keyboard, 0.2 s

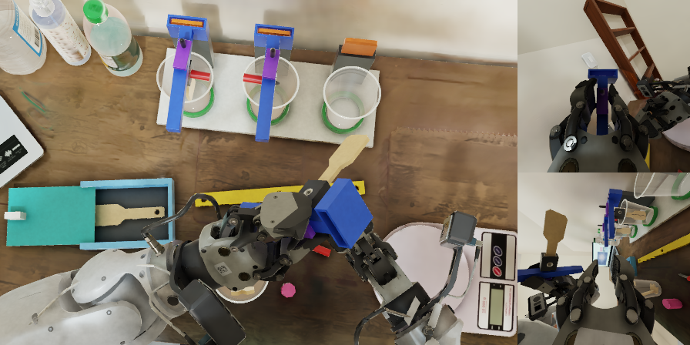R 104 808 75, -56 10 82, 15 99 -2, 25. L 53 658 56, 85 -42 31, 52 56 -65, 19. Camera 1007, 0 99 16, 100 0 0

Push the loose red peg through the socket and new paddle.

R> f11 s3 q3 l7 x1 L> x19
